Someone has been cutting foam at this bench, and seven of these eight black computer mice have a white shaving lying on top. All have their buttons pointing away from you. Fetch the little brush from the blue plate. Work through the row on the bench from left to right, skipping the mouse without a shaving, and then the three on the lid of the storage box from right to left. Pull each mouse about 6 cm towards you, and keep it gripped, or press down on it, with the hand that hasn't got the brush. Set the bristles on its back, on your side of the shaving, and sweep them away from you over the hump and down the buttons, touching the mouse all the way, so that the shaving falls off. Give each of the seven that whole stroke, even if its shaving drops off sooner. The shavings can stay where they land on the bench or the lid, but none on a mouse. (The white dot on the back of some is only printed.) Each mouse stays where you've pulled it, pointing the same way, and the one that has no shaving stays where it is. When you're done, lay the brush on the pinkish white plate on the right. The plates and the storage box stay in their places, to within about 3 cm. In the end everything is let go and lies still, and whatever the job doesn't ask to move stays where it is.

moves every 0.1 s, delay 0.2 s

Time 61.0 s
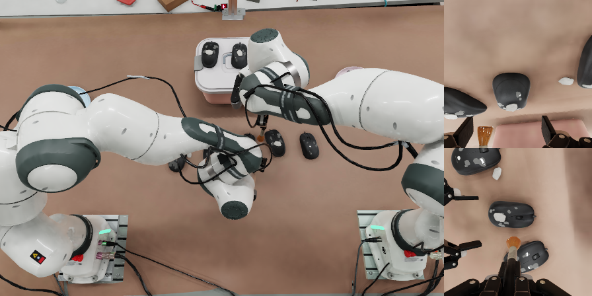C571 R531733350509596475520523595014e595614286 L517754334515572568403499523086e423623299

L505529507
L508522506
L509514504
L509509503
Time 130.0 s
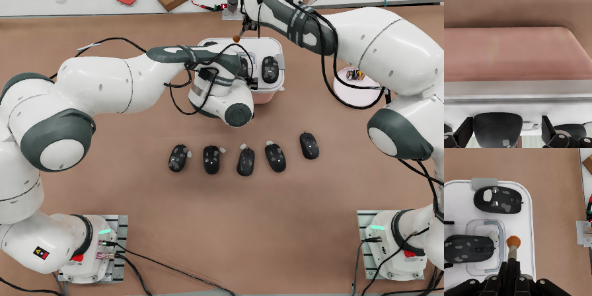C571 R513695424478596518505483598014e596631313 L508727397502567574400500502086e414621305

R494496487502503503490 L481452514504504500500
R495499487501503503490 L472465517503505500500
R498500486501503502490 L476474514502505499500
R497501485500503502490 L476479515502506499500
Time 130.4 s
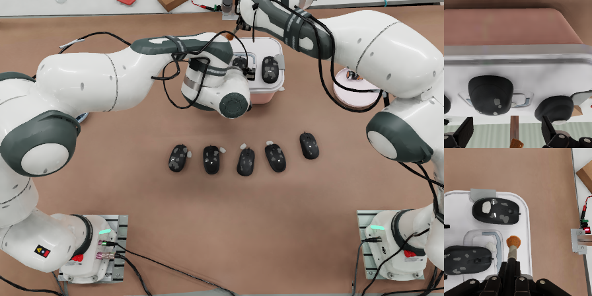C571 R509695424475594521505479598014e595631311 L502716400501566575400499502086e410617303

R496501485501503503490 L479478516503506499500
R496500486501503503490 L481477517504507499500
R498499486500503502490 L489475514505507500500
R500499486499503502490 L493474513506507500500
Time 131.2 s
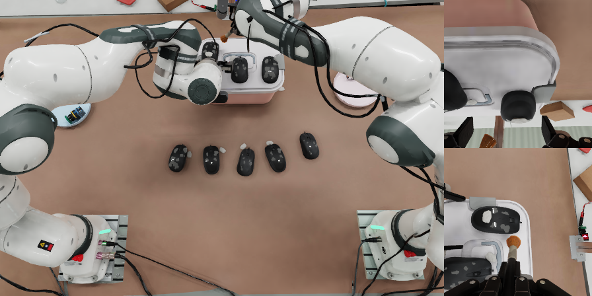C571 R505697423472593525506476597014e594630310 L486718406503568573400500504086e402612301

R502497487499503501490 L504474510506506499500
R502497487499503501490 L504474510506506499500
R502497488499503501490 L504474510506506499500
R502498488499503502490 L503474511507506500500
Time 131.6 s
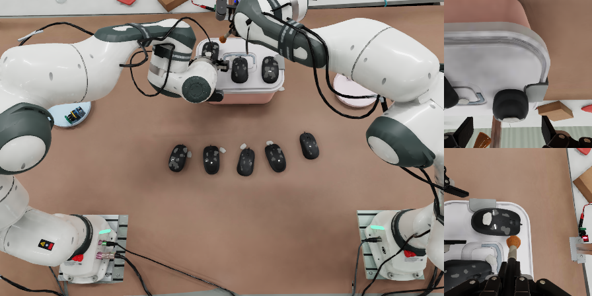C571 R503697422472593525506476597014e594630309 L483718407503569573400500504086e401612301

R503498489499503501490 L504474510507506500500
R504498489499503501490 L507475509506506500500
R504497489499503501490 L510475507506506499500
R504496489499503501490 L511474507506506499500
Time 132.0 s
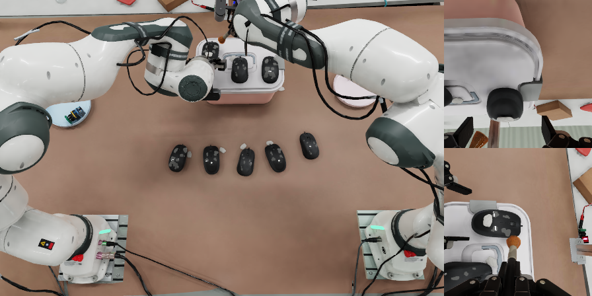C571 R503698422472592525506475597014e593630309 L481718408503569573400500504086e400611301

R505496489498503501490 L511474507506506499500
R505496489498503501490 L511474507506506499500
R506498489498503501490 L509477507506504499500
R506502491 L507483505504503500500
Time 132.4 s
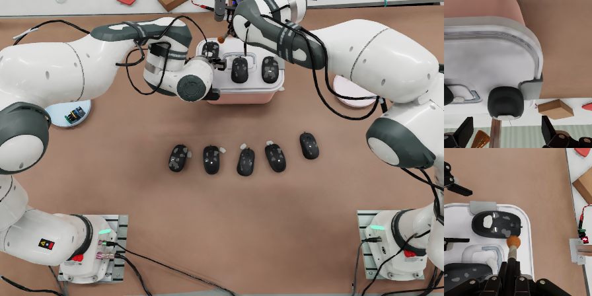C571 R502696421471592526507475597014e594629308 L482715408505567574400500507086e400611300

R506506494 L505492503
R505507497 L504499502
R503506501 L503503501
R500503502 L503504501
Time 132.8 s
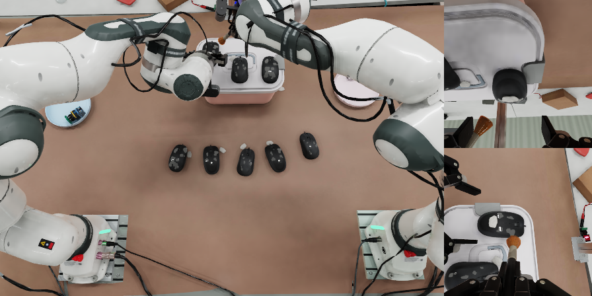C571 R504696418471592525509477597014e595626307 L483710409507564576400500510086e399610299

R499500503 L503504501
R498499502 L502503502
R497499502 L502503502
R497499502 L502503502
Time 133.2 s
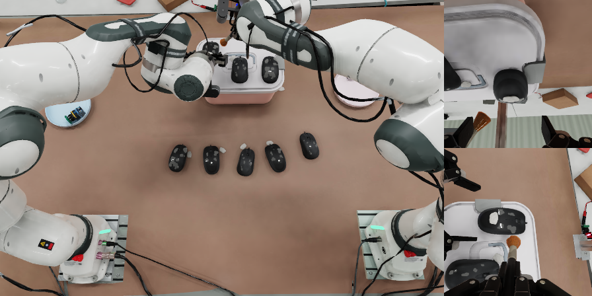C571 R505697419471593525509477597014e595626306 L483711409507564576401499510086e399610298

R497499502 L502503502
R498499502 L502501502
R498500502 L502500502
R498500502
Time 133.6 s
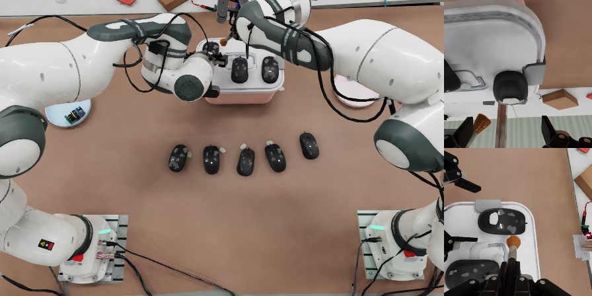C571 R504697418471592525509477597014e595626306 L483711409507565576400499510086e400610299

R498501502
R499501502
R499502502
R499502501
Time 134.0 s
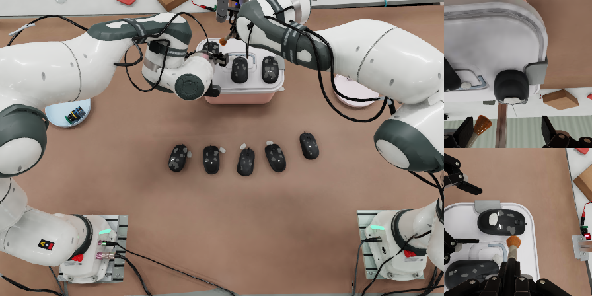C571 R504696419471592525509477597014e595626306 L484711410507565576400500510086e400610299

R499502501
R499502501
hold
hold
hold
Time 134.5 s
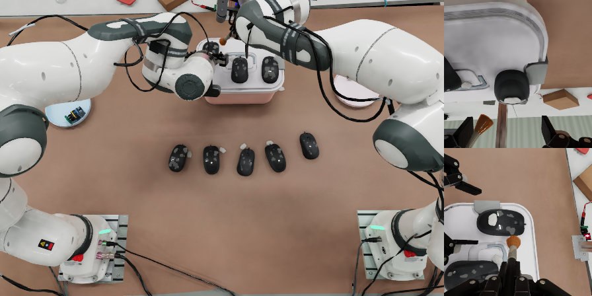C571 R504697419471592525509477597014e595626307 L484711410507565576400500510086e400610299

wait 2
L499505501
L498510504
L498521508
L497529512500501499500
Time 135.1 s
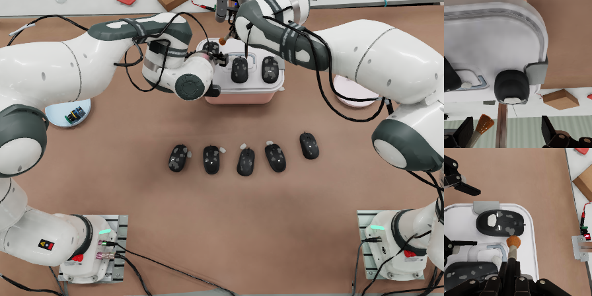C571 R504697419471592525510477597014e594627307 L484712410507565576401500510086e400611300

L498532515
L499532515
L501525513
L503518511
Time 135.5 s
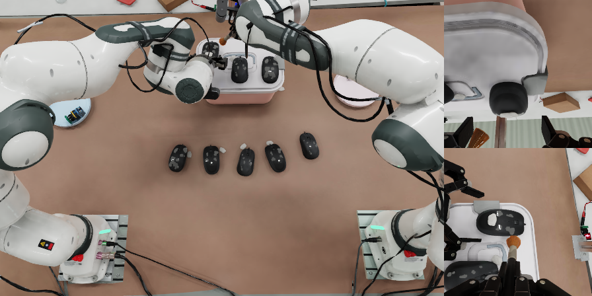C571 R504697419471592525510477597014e594627307 L482720412507565576401499510086e401613304

L503510508
L502505506
L502502504
L501501503
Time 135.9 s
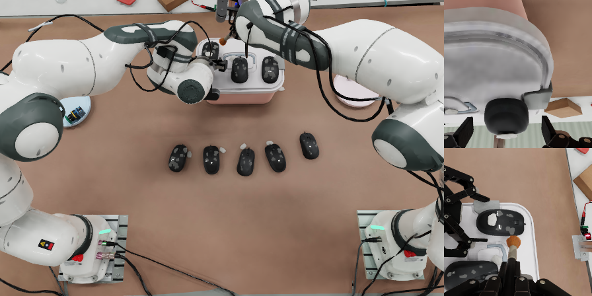C571 R504697419471592525510477597014e594627307 L483725414507565576401500510086e402616307

L501501503
L501501503
L501501503
L501502502
L501502501500500500460
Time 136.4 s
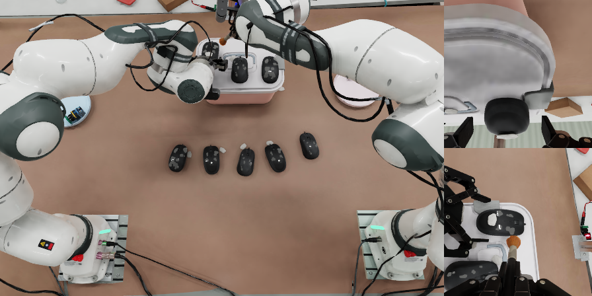C571 R504697419471592525510477597014e594627307 L483724415508565576401500510086e402617308

L501502500500500500460
L501501500500500500460
L500500500500500500460
R496498494498500500490 L500500500500500500460
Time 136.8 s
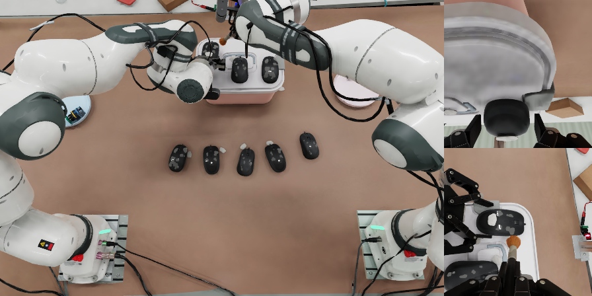C571 R504697419471592525510477597014e594627307 L483725415508565576401500511059e402617308

R493496489495500500490 L499500500500500500460
R486493482490500501490 L499499496500500500460
R482491478486501502490 L499499491
R477493477482501503490 L499499481
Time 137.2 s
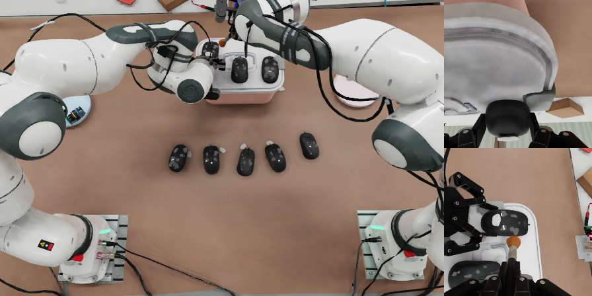C571 R503696416471594520509482598014e594627307 L483725415508565576401500511059e403617308

R475498478480502503490 L498499472
R474504482481502502490 L496499463
R474509485483503502490 L492499455
R475512488486503502490 L490500455
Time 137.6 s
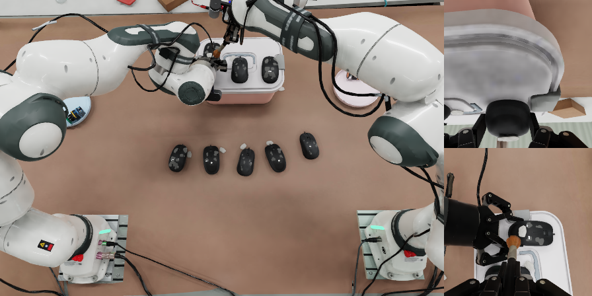C571 R498692405469595500508503600014e593632311 L485725412510564576401502511059e403616306

R476512489489503502490 L487501458
R479513485493502501490 L486501468
R481513480497502501490e495495492 L485502477
R487517481 L485502484
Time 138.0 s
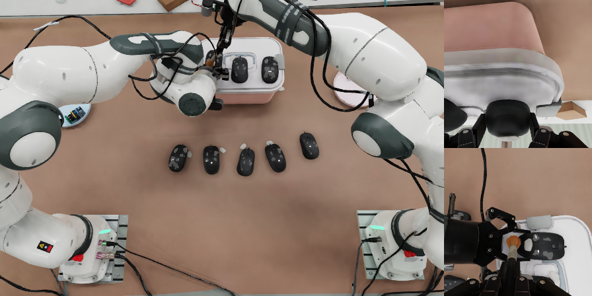C571 R492695399467594487509517598014e591641316 L487725403511564576401502512059e403614303

R491520483 L486502487
R494520486 L488502488
R496520487 L489502489
R498515491 L490502489
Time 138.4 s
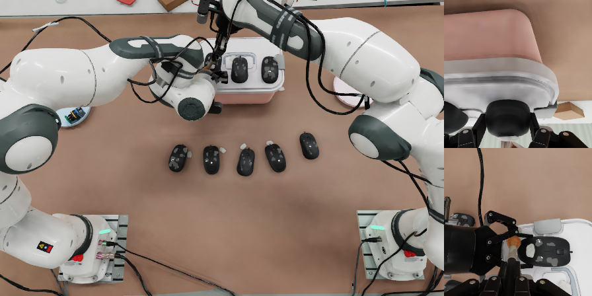C571 R489700396467593485510519598014e590642316 L486725402510564576401502512059e403612301

R500510494 L491502491
R502505497 L493502494
R502502499 L495502498
R502499503 L497502500
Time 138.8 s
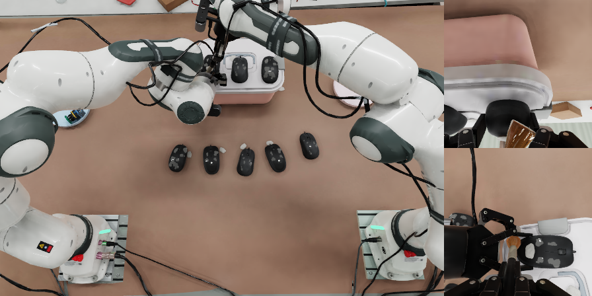C571 R488703394467593485510519598014e590640314 L484725399509564576401500511059e402611300

R503497508503501500490 L498502502
R504496514504501500490 L499502502
R505496520506500499490 L499502502
R505497525511500499490 L499502502
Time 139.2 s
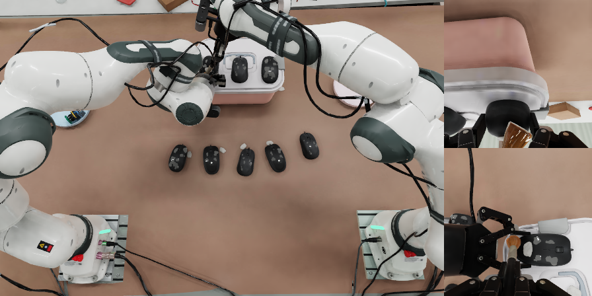C571 R488702395467593485510519598014e590640314 L483725399509564576401500511059e402611300

R505500528514500498490 L499502502
R504505530519500497490 L499502502
R505509528521500495490 L500502501
R506513525522500494490
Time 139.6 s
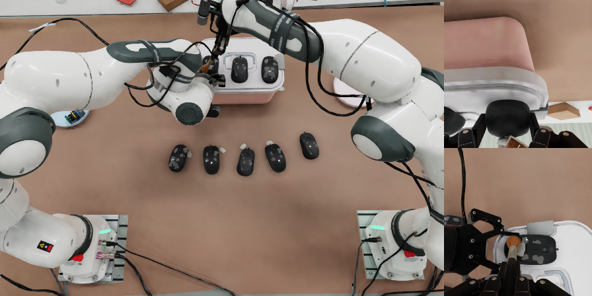C571 R489700402465594494511511599014e590639314 L483725399509564576401500511059e402611300

R510515522522500493490
R513518522521500493490
R515521522518500493490
R516519523514499494490
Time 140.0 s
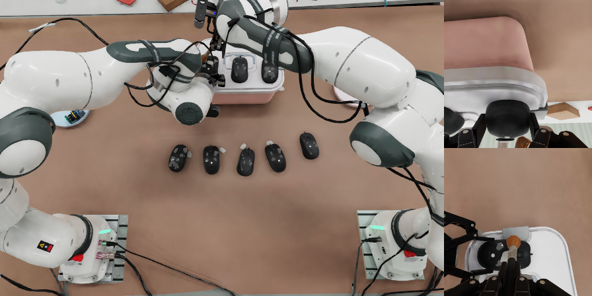C571 R487703410467593513512490599014e588638311 L483725399508564576401500511059e402611300

R516517524510499494490
R515509523507499495490
R512503525506499496490
R508494523505499497490
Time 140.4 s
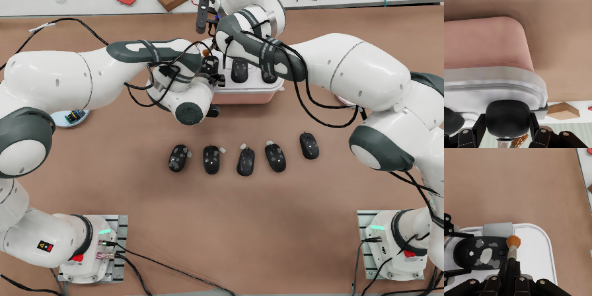C571 R490706416470593522512481597014e587638310 L483725399508564576401500511059e402611300

R506488520505499497490
R504487516504499497490
R503490512504499497490
R502493509503499497490
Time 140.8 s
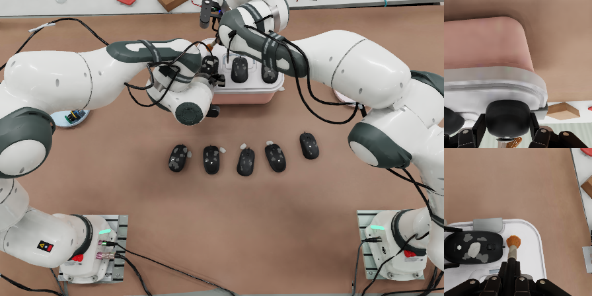C571 R492703420470592523512480597014e588639312 L483725399508564576401500511059e402611300

R502495508503499497490
R503496507503499496490
R503495508503499497490
R503494508504499497490
